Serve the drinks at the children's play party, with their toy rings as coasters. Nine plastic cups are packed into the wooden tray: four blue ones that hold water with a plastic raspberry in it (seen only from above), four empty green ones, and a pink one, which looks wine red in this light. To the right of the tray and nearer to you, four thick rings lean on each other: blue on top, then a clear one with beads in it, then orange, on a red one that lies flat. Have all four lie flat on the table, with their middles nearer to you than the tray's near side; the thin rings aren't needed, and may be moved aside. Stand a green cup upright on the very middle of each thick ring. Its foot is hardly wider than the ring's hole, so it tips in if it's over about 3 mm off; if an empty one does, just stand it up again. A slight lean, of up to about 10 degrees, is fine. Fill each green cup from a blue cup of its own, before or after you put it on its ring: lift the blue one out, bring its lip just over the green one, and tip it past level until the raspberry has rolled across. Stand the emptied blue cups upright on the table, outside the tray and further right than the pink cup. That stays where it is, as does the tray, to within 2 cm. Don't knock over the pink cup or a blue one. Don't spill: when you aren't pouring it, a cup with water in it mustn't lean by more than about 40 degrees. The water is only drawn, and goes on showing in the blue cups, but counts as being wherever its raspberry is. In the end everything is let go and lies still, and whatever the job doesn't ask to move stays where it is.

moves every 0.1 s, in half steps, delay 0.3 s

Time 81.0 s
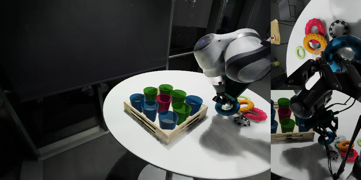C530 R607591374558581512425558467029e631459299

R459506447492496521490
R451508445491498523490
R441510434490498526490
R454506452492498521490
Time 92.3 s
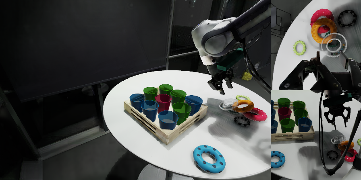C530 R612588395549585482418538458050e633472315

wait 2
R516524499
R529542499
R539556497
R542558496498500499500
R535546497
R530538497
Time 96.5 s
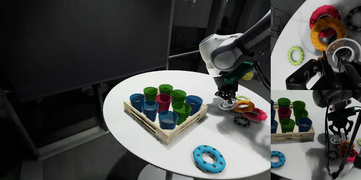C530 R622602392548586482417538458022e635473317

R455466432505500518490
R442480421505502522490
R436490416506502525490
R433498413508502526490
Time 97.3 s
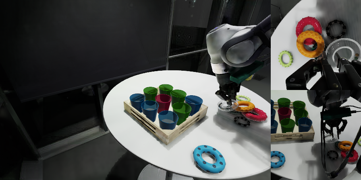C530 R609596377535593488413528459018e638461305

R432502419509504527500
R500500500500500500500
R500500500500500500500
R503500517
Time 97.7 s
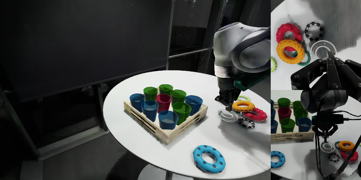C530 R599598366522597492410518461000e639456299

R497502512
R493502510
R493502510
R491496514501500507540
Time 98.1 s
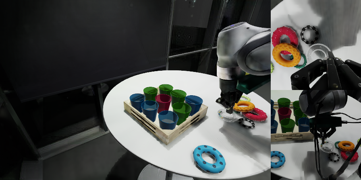C530 R600597365523597492410518461000e640455297

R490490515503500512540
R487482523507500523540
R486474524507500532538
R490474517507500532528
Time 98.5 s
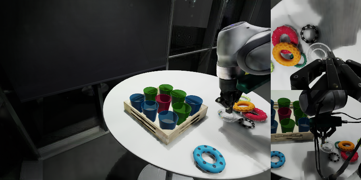C530 R599597366521597494409517461012e640455297

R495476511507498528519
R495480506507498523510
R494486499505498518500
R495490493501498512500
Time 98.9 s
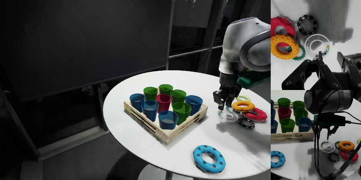C530 R598595372507600498407506463049e643454297

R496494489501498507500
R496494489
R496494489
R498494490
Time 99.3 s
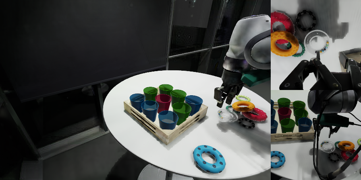C530 R597594373502600500407501463050e645453296

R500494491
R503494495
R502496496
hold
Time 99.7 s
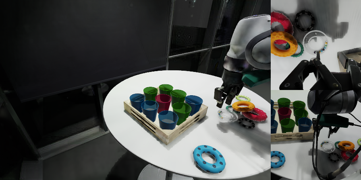C530 R597593372500600500407500462050e645452295

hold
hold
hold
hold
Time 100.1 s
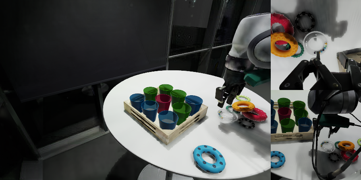C530 R597592371500600500408500462050e646452294

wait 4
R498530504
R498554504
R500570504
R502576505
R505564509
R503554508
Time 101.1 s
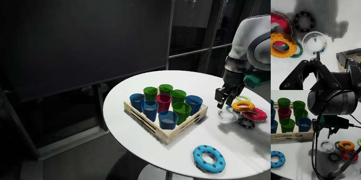C530 R596596371498600500408498462050e645453296

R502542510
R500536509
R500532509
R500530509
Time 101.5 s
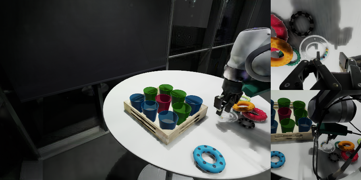C530 R597604370498600499408497461050e644456301

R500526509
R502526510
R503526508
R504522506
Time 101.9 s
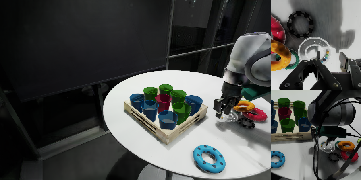C530 R597607370498600499408497461050e643457303

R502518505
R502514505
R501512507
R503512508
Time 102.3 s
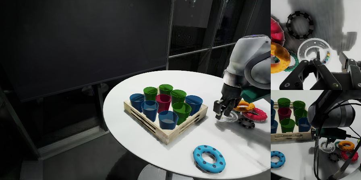C530 R597609369498600499408497461050e643458304

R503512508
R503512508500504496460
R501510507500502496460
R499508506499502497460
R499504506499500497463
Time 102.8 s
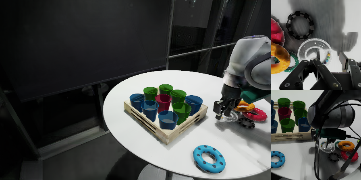C530 R598609369499600499408498462047e643459304

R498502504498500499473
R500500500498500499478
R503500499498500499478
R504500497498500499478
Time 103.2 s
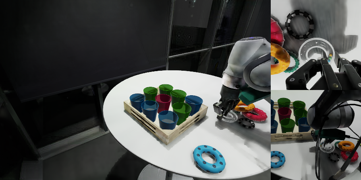C530 R597610370499600500407499462023e642459305

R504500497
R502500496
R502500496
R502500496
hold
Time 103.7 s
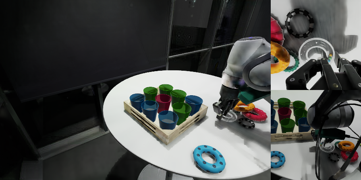C530 R597610371500600500407499462023e642459305

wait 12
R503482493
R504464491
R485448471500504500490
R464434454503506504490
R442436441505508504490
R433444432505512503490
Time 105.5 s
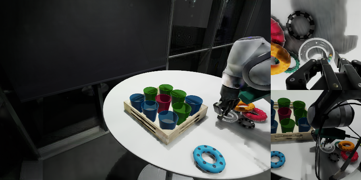C530 R598609369501600498407500463023e642458304

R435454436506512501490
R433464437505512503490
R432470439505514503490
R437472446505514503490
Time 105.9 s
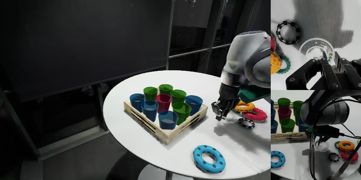C530 R589604360499600498406499466023e641455299

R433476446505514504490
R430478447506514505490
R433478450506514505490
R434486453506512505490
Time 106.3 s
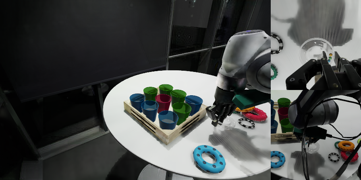C530 R579602351500600498404499471022e637454294

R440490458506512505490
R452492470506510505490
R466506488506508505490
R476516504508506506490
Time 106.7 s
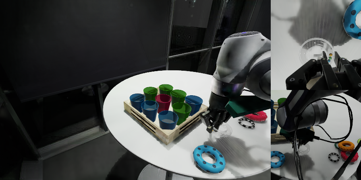C530 R570602342500600497403499476022e634454292

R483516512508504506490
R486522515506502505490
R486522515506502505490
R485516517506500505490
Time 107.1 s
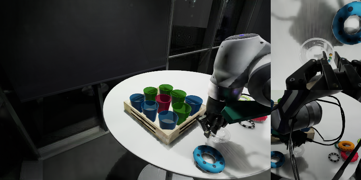C530 R567604339500600498402499478022e632454292

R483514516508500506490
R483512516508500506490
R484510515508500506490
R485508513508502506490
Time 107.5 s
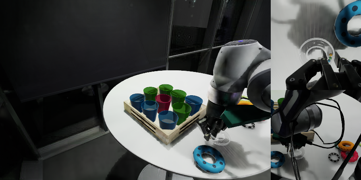C530 R568607339500600497402499478022e631456294

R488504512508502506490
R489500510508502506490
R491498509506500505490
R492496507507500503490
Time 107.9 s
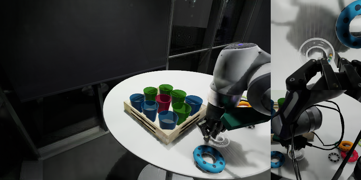C530 R568609338499600497402499479022e630456295

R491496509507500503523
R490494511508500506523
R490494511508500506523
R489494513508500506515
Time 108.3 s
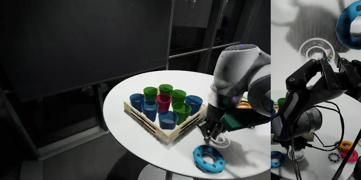C530 R568610338499600497402499478022e630457295

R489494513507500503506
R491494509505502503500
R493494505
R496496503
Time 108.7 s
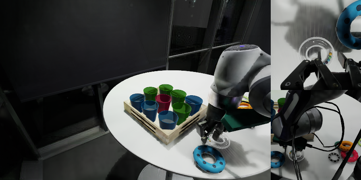C530 R568610339498600499402498478045e629457295

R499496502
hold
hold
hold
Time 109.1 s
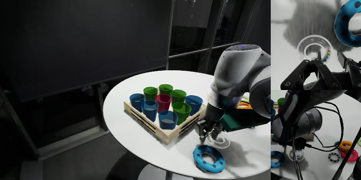C530 R567609339497600500402497479045e629457294

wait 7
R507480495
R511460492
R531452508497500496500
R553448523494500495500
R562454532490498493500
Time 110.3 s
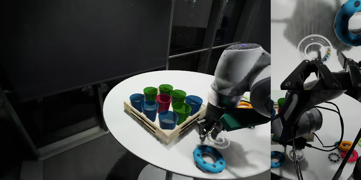C530 R567608340497600501402497479045e630455293

R569462542487498494505
R570470544487496494505
R565474544487496494500
R563476550486496493500
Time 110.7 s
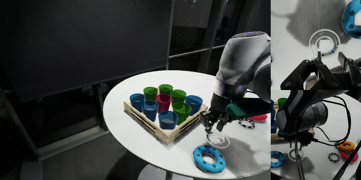C530 R576601345501600500402501480047e635452290

R562476552485496495500
R560476555485496495500
R561478558485496495500
R563478559485496495500
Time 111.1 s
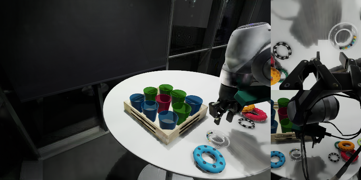C530 R587597352505600495402504480050e640451290

R559480557487496496500
R560482560487496496500
R560484560485496495500
R560486560485496495500
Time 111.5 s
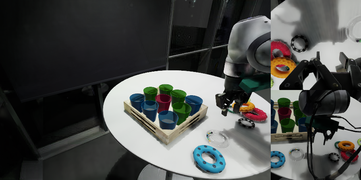C530 R599593361510599491402508480050e643451291

R560490564485496495500
R561496567485496495500
R561500567485496495500
R562502570486494493500
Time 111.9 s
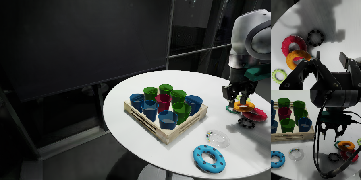C530 R610589368513598486403510480050e645451293

R558504568486494493500
R552506563487494496500
R540510555487494496500
R533514547488494497500
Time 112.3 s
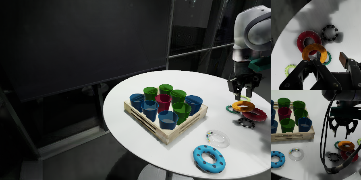C530 R621586376517597482403514480050e647453297

R526516539490494497500
R520516532489496499500
R517516528491496500500
R514516527491496500500
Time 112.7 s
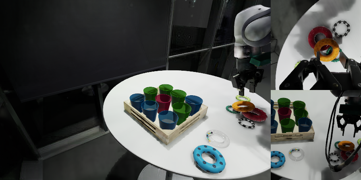C530 R627585382520596479403516479050e648455300

R514516527491494500500
R513516524491494500500
R513516524491494500500
R509516522493494501500
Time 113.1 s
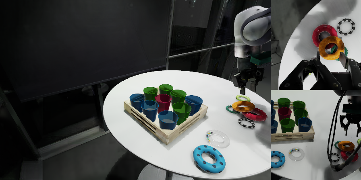C530 R630585384521595478403516480050e648456302

R505516518493494501500
R502516514495496502500
R498516513495496502500
R498516513495496502500
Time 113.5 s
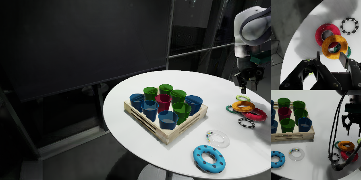C530 R632585386522595477404517479050e648457304

R498516513495496502500
R497514510495496502500
R497512507
R496506505
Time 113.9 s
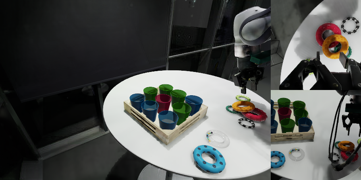C530 R632586387522595476404517478050e648458305

R496500500
R495496497
R495494496
R495496496
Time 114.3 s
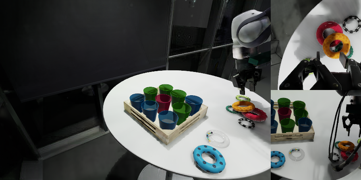C530 R633588388522594475404516477050e647460307

R498496495
R500496496
R500496496
R500496496
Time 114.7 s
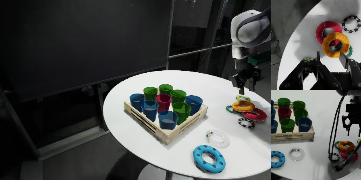C530 R632587388522594475404516476050e647460307

R500496496
R500496496
R506524492503500499500
R510546489504500497500
R514562489506498496500
R515568496509498495500
R514558502509500495500
R515552505507500495500
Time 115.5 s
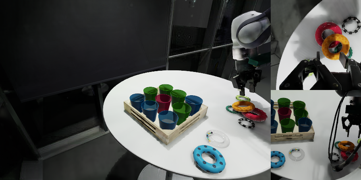C530 R632590386521594474404515476050e648460307

R515546505507500495500
R514542507507500495500
R514540507507500495500
R514538507507502495500
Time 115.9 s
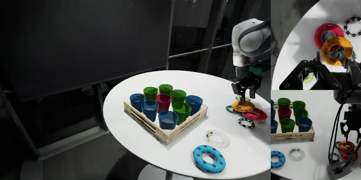C530 R633596384522594475404516476050e647461308

R514532509506502496500
R514532509506500496500
R513530506506500496500
R512528508506500496500
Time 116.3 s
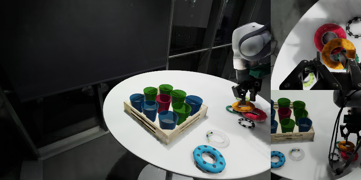C530 R634599383522594475404516476050e647462309

R510524507507500495500
R509522509509500495500
R510520511509500495500
R508518511506500496500
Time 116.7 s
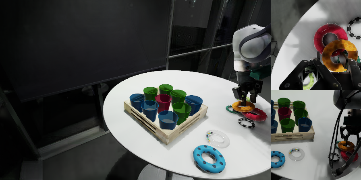C530 R635601382522594474404516476050e647462310

R510516511506500496500
R510516511506500496500
R506514510506500496460
R504512506504500497460
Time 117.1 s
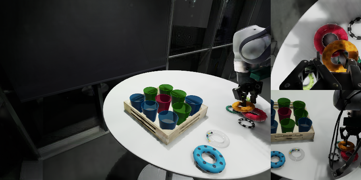C530 R635601382522594475404516476050e647462310

R499508502501500498460
R497502501501500498463
R499500502501500498473
R499500502500500500482
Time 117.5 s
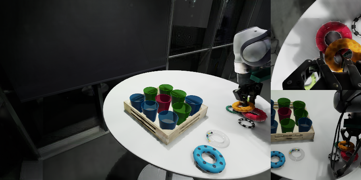C530 R636603383523595478404518477027e647462310

R499500502500500500485
R499500502500500500485
R499500502500500500485
hold
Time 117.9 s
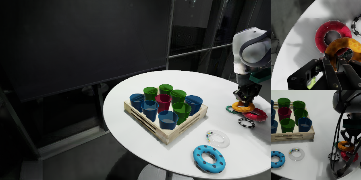C530 R636603384524595478405518477015e647462310

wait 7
R502480496
R502460492
R485450480502490505490
R467444467502480510490
R445452449503468517490
R428464437505460522490
R421478429506456525490
R420486426506456525490
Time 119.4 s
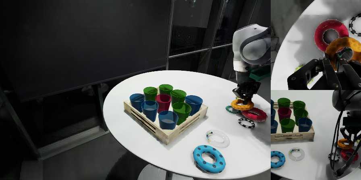C530 R632599384523596481406517471015e647460307

R421492429505456527490
R420494431505456527490
R421496433506456525490
R425498435506456525490
